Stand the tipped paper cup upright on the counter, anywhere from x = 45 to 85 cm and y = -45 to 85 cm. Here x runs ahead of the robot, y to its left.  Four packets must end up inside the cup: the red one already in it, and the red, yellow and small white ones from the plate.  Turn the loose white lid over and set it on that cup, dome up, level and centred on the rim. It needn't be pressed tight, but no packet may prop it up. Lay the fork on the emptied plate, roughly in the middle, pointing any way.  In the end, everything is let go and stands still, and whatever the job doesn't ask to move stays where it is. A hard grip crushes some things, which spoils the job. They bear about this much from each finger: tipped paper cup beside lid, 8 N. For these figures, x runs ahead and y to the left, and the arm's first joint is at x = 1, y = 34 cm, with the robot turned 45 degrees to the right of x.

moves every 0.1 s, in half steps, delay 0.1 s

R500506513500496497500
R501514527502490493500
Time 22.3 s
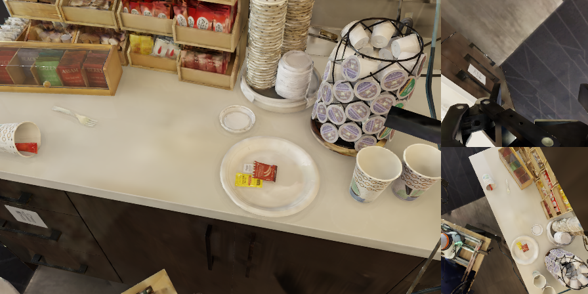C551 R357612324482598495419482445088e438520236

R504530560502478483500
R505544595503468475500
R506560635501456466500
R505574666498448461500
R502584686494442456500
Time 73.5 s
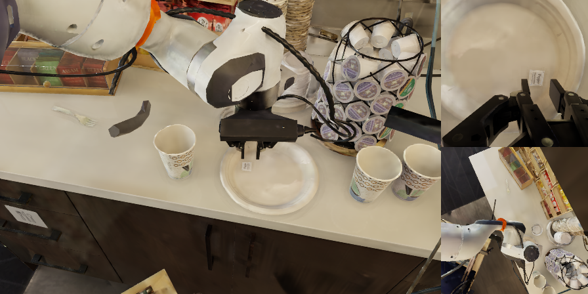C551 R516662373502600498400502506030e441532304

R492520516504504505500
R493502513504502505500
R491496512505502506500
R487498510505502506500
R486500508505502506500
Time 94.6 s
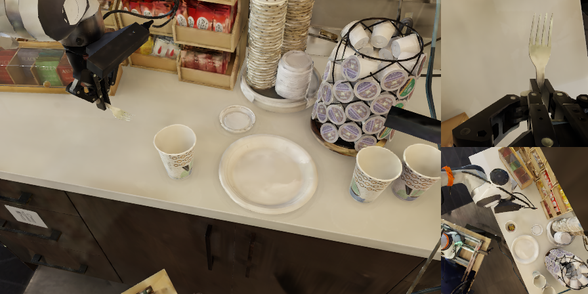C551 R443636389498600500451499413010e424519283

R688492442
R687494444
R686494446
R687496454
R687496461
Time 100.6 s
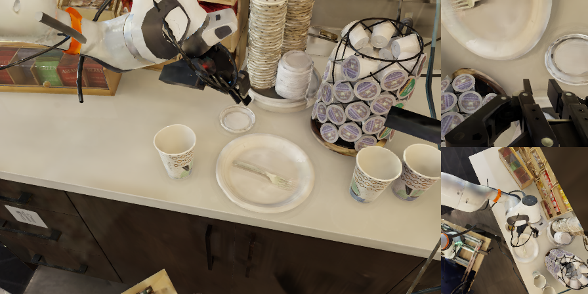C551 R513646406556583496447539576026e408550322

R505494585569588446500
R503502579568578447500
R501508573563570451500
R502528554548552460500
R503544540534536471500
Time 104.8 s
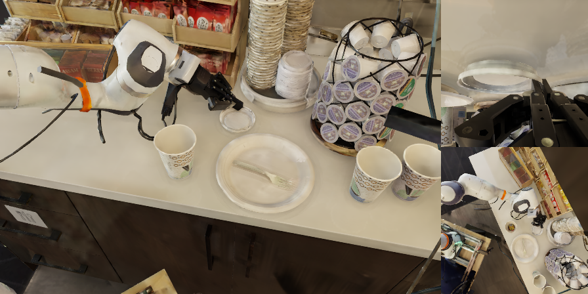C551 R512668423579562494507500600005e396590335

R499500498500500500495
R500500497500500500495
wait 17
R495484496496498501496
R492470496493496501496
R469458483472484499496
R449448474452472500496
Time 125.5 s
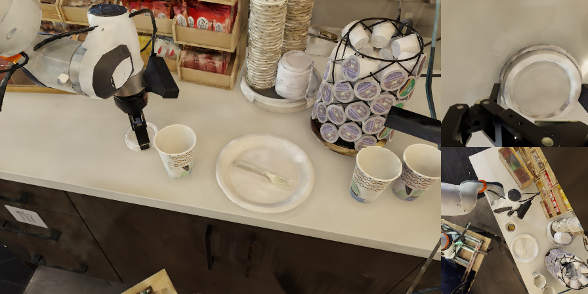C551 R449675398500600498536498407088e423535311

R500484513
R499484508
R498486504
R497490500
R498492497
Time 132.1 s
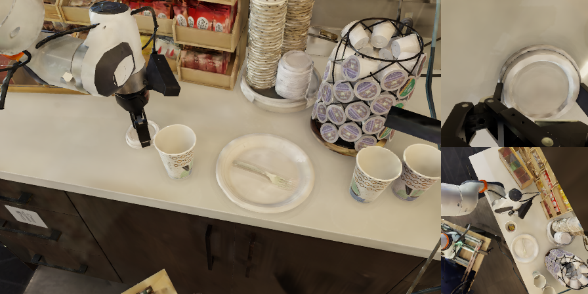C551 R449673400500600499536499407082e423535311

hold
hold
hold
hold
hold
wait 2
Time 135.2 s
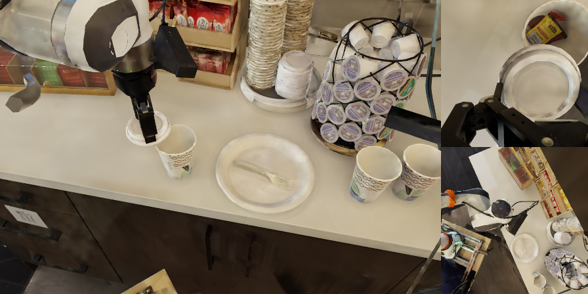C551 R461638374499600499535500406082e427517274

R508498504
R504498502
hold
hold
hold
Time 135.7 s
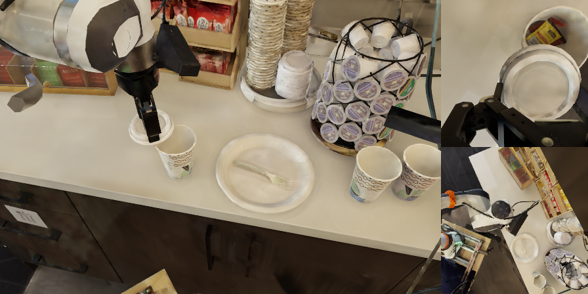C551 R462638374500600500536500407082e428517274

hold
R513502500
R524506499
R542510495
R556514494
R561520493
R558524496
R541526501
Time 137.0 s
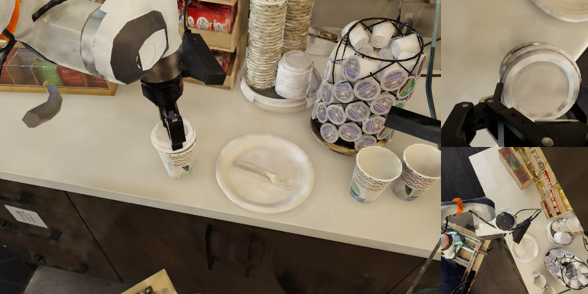C551 R474641371501600500537499407082e429518276

R503520510
R502518509
R502514509
R502512509
R502512509
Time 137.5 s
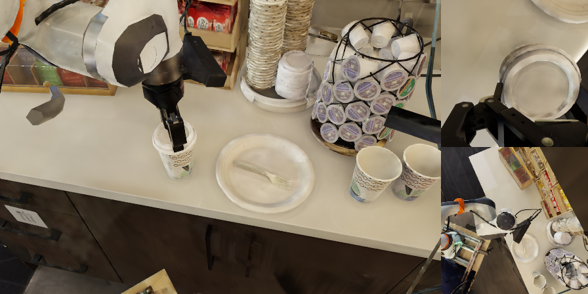C551 R474642372502600500537499407082e429518278

R500512510
R502510509
R501508507
R501504504
hold
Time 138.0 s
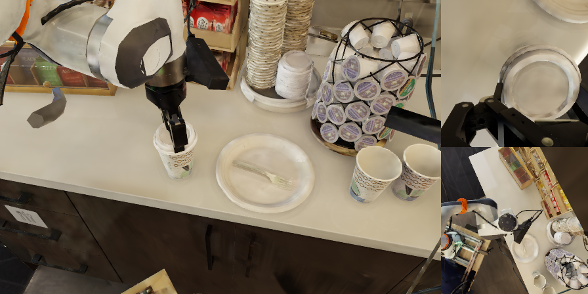C551 R475644372500600500536500407082e429519279

hold
R496496501
R494498499
R496498498
R498498497
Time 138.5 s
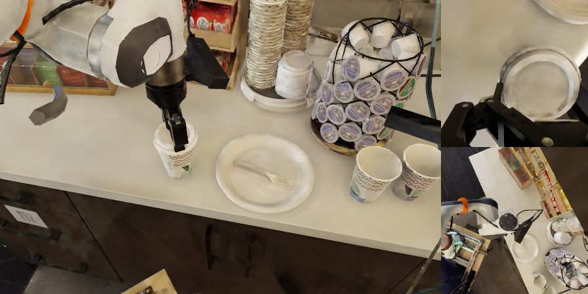C551 R474644373500600500536500407082e429519280

R499498496
R499498496
R498498497
R496498495
R495498494
R495498494
R495498494
R495498494
R495498494
R495498494
R495498494
R495498494
R496498495
R498500497
hold
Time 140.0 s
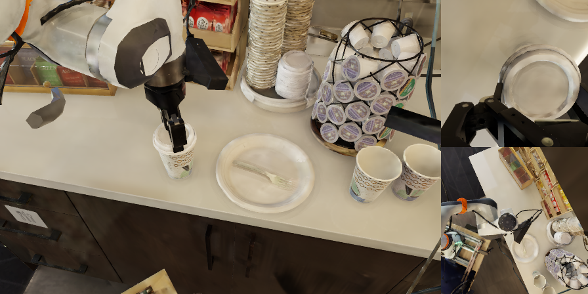C551 R474643372499600500536500407082e429519279

hold
hold
R501500502499502498514
R501500502499502498506
R503500500499500498506
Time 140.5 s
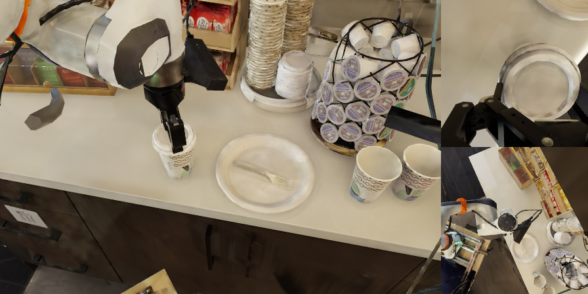C551 R474643372499600500536500407087e429518279

hold
hold
hold
hold
hold
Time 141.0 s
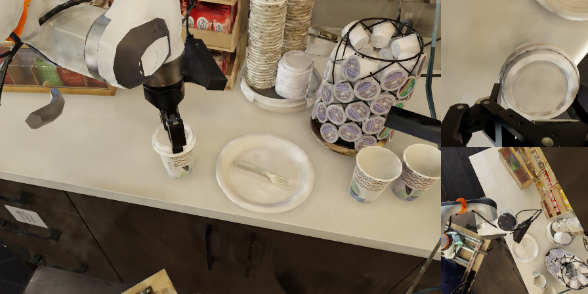C551 R474643372500600500536500407088e429518279

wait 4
R501494502
R501486502
R501480502
R501474502
R498454501
R500436500
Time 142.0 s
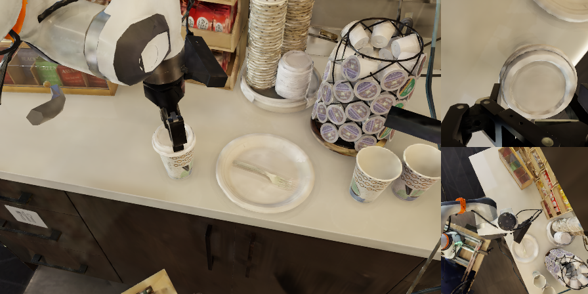C551 R474641372500600499536499407088e429518277

R497408500
R497386500
R497394500
R494410499
R494446499
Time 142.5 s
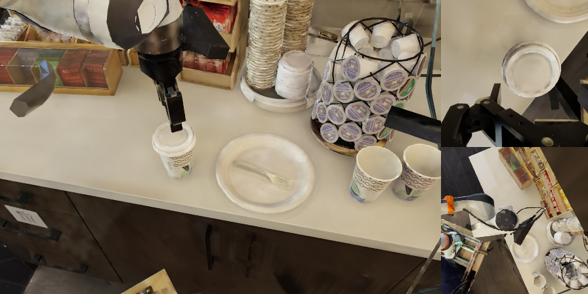C551 R475624372500600500536500407088e429517270

R494474499
R496492501
R497500502
R495500504
R496500505
R496500505
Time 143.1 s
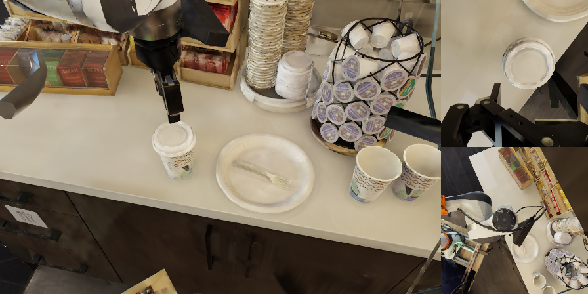C551 R474621372500600500536500407088e429516267

R498500504
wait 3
R501502504
R501502502
R501502502
hold
hold
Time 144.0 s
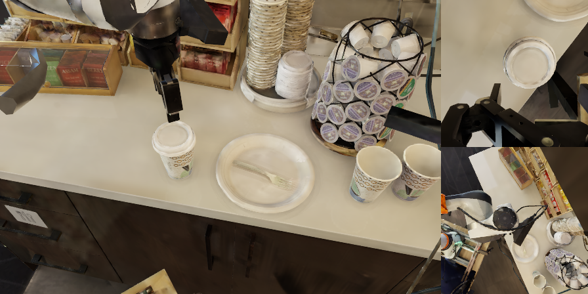C551 R474621372500600499536499407088e429516268

hold
hold
hold
hold
hold
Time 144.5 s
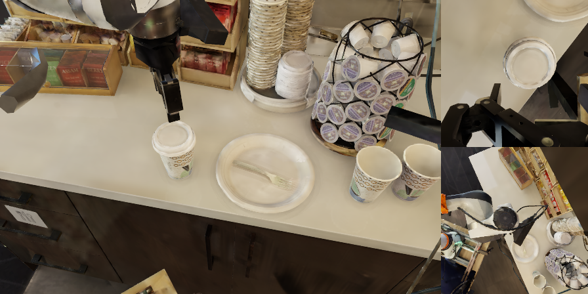C551 R474621372500600499536499407088e429516268

hold
hold
hold
hold
hold
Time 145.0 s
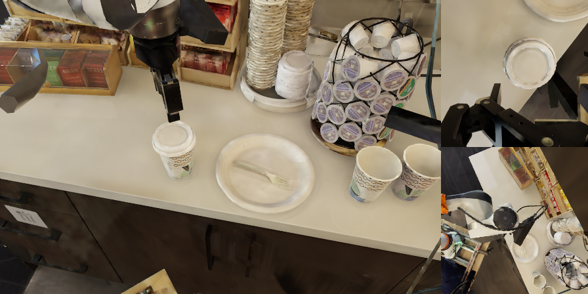C551 R474621372500600499536499407088e429516268

hold
hold
hold
hold
hold
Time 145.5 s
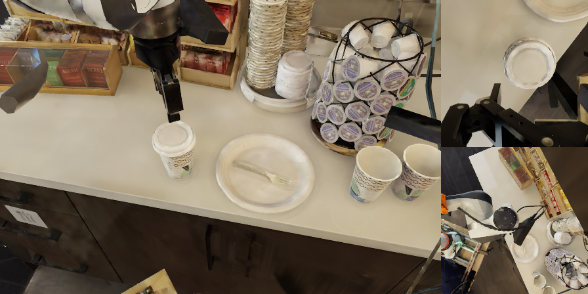C551 R474621372500600499536499407088e429516268

done
